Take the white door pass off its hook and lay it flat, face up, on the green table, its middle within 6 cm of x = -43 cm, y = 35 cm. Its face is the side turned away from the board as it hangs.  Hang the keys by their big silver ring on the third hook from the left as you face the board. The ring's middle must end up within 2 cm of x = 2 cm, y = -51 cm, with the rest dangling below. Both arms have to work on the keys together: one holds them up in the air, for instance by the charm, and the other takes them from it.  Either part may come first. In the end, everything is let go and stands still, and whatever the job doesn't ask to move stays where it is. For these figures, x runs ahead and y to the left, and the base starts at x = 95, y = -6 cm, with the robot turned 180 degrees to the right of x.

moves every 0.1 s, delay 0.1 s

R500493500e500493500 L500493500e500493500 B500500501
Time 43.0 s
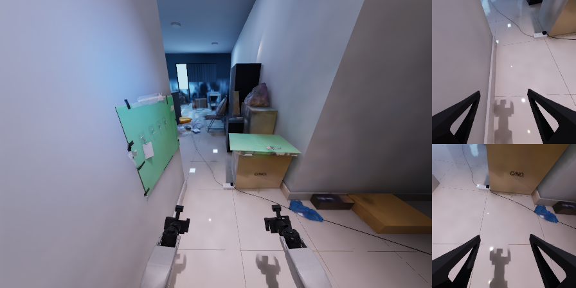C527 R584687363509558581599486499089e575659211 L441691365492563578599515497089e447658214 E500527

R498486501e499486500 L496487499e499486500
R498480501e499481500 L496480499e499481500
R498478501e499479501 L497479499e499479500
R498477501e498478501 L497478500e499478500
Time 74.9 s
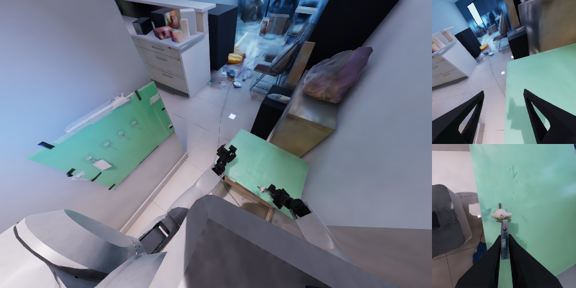C558 R587712287479583551572478566014e606630158 L524684357541529587578538451073e437650224 E525557

R492482500506519518490 L537515453518511503494
R492485508503519519490 L534514456519510503491
R495486514501519520490 L534511459519510503494
R500487520500519520490 L535510460519510502491
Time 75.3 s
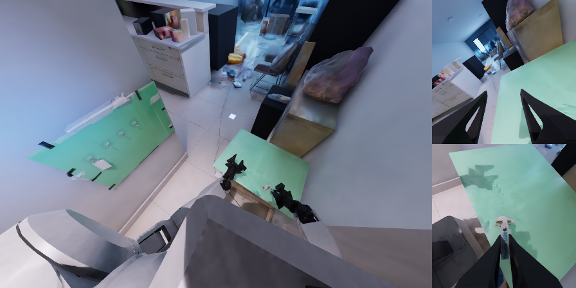C558 R587705289475574563591495542014e596634151 L539689338553506585569555453061e437649221 E525557

R504486523500519520490 L537510460519511502495
R503488522499519521490 L537508462520510502492
R502488523499519521490 L539507462520510502494
R501487524499519521490 L539506466517510502491
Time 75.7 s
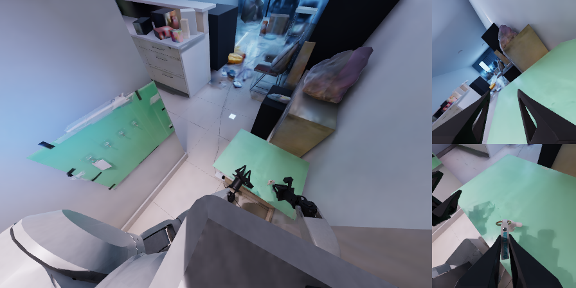C558 R590699299473566570596525512014e582642157 L554694318566482573560571463048e441650224 E525557

R500486526500518521490 L539503470516509501494
R500484531501518522490 L535499483513506501495e530501508
R499483534501517523490 L534496493509505501500e532500507
R498481539502517524490 L531491504504502499500
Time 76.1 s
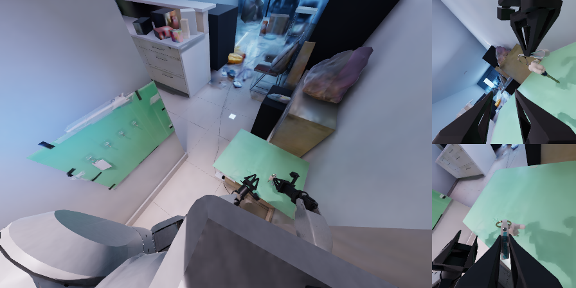C558 R591695307473560576587549492014e568647165 L566696309574473562554579471041e448651229 E525557

R497479543503517524490 L529487512503501499500
R497480541503515522490e474505541 L525487515
R496481539502513521490e482502536 L521488513
R498485527502507513490 L515492508
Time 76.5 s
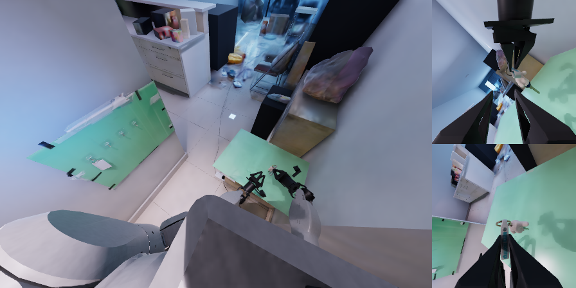C558 R590689323473548583561576476014e555651180 L576692314574469559555579473040e457651232 E525557

R503490516501505507490 L511494506e513498499
R502495507500503504490 L507497503e510498497
R500499503e505498499 L504497500
Re509498495 L502499497
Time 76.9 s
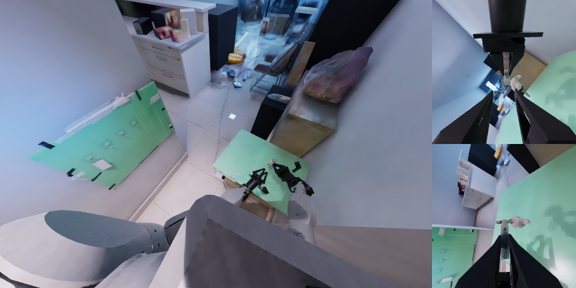C558 R590686327474546585554580474014e552651186 L579690317574469560555580474040e461651233 E525557

R502499499 L502500497
R507499498 L502500497
R504499499 L502499498
L502498498
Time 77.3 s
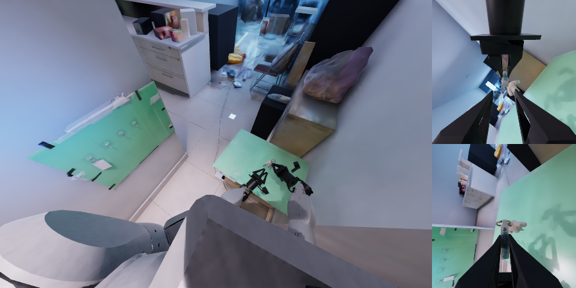C558 R590686327474546585554580474014e554651185 L579691317574469560555580474040e461651233 E525557

L502498498
L501499499
hold
hold
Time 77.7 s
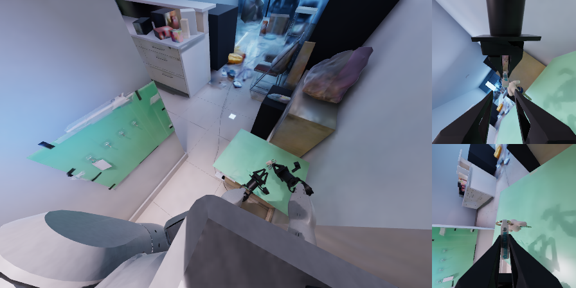C558 R591686327474546585555580474014e554651185 L579690316574469560555579473040e461651233 E525557

hold
hold
hold
hold
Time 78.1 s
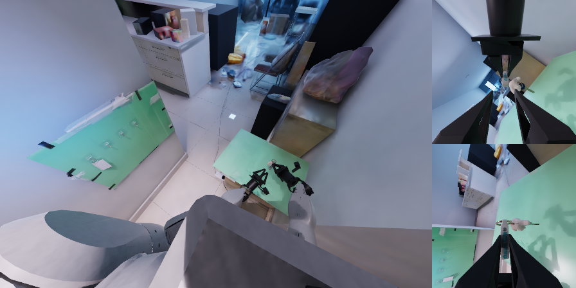C558 R591686327474546585555580474014e554651185 L579691316574469560555579473040e461651233 E525557

hold
hold
hold
hold
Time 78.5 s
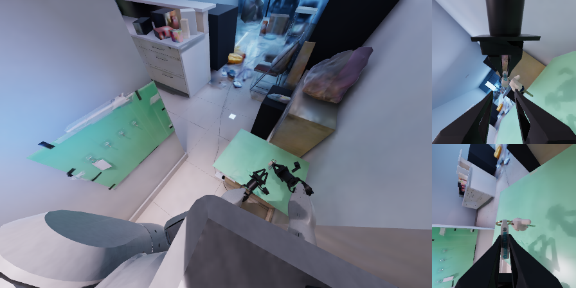C558 R591686327474546585555580474014e554651185 L579691316574469560555579473040e461651233 E525557

hold
hold
hold
hold
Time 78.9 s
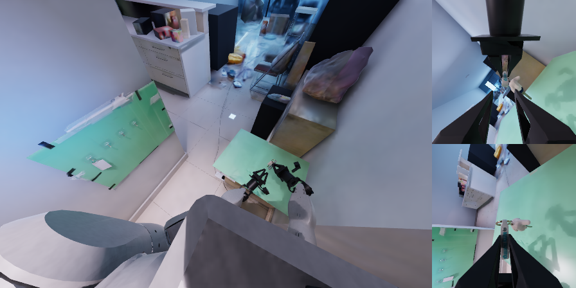C558 R591686327474546585555580474014e554651185 L579691316574469560555579473040e461651233 E525557

hold
L503497502
L506496504
L511494508
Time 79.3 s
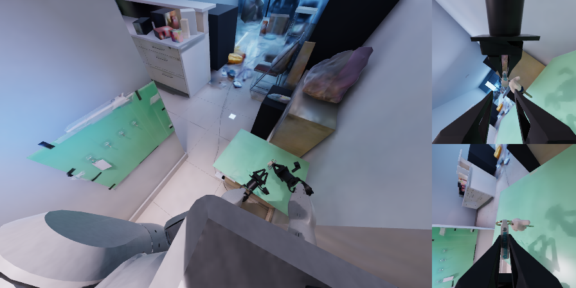C558 R591686327474546585555580474014e554651185 L579691316574469560555579473040e462651233 E525557

L515493512
L516490514
L515490512
L511493508
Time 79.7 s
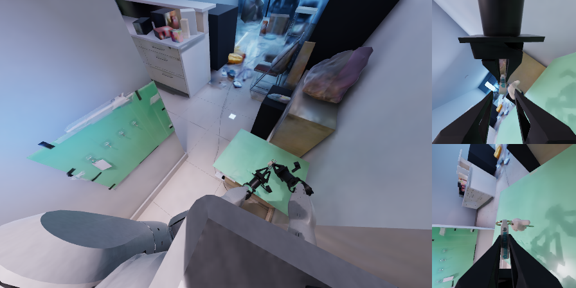C558 R591686327474546585555580474014e554651185 L585689319575469559554579473040e466650236 E525557

L507497506
L503498504
L501498502
L500498502
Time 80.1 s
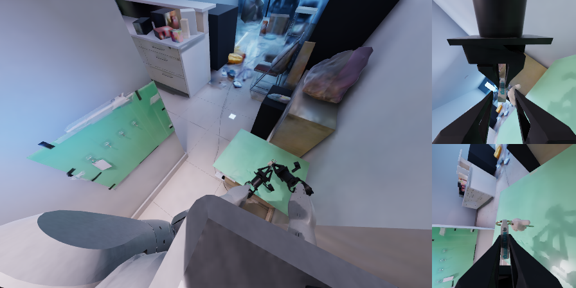C558 R591686327474546585555580474014e554651185 L587689320575469559554580473040e468650237 E525557

L500498502
L500498501
L500498501
L500498501
L500498501
L500498501
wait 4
L500499500500500500494
L500499500500500500494
L500498500500500500489
L500498500500500500489
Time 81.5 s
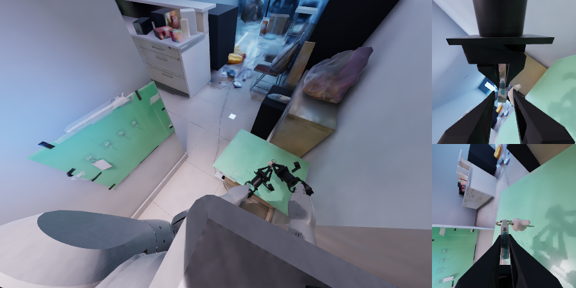C558 R591686327474546585555580474014e554651185 L587688321575469559554580473030e468650237 E525557

L500499500500500500489
L500500499500500500489
L500499499500500500489
R499498500 L500499499500500500491
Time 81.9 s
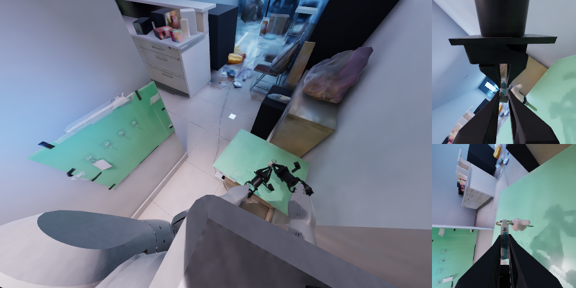C558 R591687327474546585555579473014e554651185 L587688321575469559554580473016e468650237 E525557

R499498500 L500499499500500500495
L500499500500500500495
R500498500 L500499500500500500495
R500498500 L500499500500500500504
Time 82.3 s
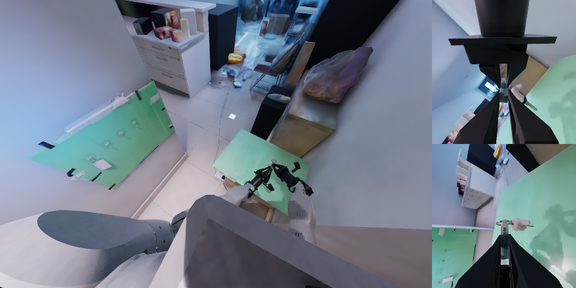C558 R591687327474546585555579473014e554651185 L587688321574469559554579473016e468650237 E525557

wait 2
R500498500
hold
R500498500
R500498500
R500498500
hold
R500498500
R500498500
hold
R500498500501500500522
R500498500501500500522
R500499500500500500517
R501502499 L500497500
R501502499 L500497500
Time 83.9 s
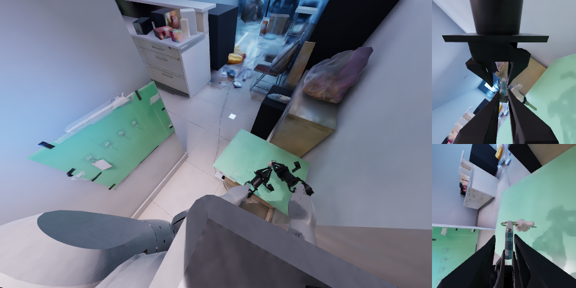C558 R591685327474545585554580475034e554651185 L587689321575470559554580473016e468650237 E525557

L500497500
L500498500
R501498496 L500498500
R502495492 L500498500
R505489486e512497480 L500498500
R507485482500501499500e516496474 L500498500
R512477486502504497500 L492497504499498499500
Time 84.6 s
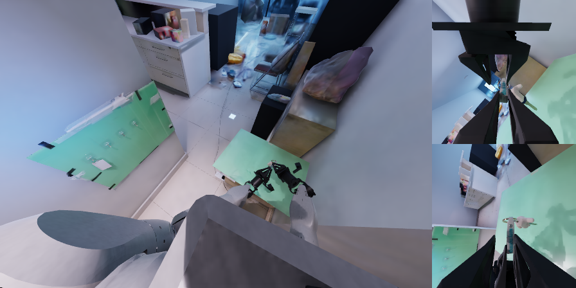C558 R591682323473545585554580475034e555651181 L587689321575470559554580473016e468650237 E525557

R512470494504507497500 L483496509499495499500
R506463502506507499500e498498490 L467494518499490500500
R500461506507507499500e501498492 L455497521498487501500
R504466504505506498500 L445499524497486501500
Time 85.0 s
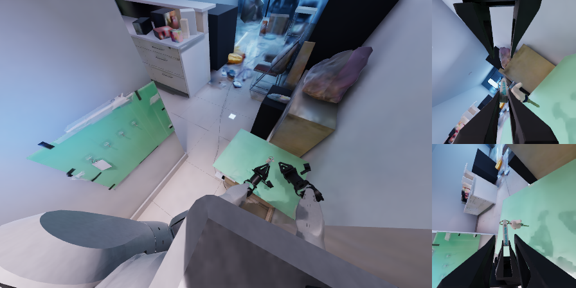C558 R594669323483540590554580475034e556651176 L578685328566469568559578479016e465651234 E525557

R510473501503506497500 L443499525497485500500
R505480501503504499500e504498496 L444496525497485500500
R500485502503503500500e507498494 L446494525497486500500
R498493500 L447494524498486500500
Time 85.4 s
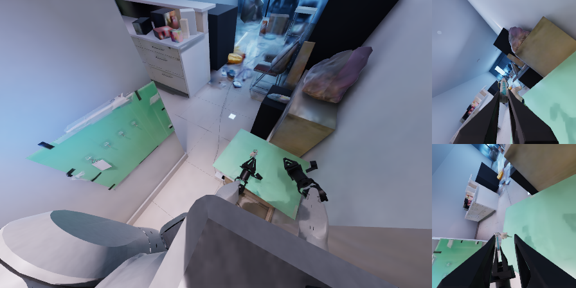C558 R596661324489536593554580475034e557650175 L557683339550471582563577489016e457651229 E525557

R504498498 L446495525498486500500
R503499499 L445494525497486500500
Re512497495 L445493525498487500500
Re514497494 L446493524498487500500
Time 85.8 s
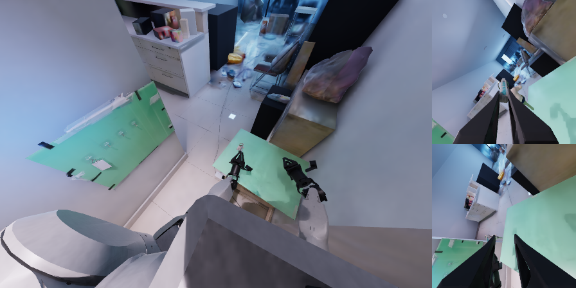C558 R597661324491536593554580474034e559650174 L535680350532474591565576499016e453651225 E525557

R502499499 L446494524498487500500
R501499500 L446492523498487500500
R498498501 L447492522498488500500e497498494
R497498501 L445492522498488500500e498498494
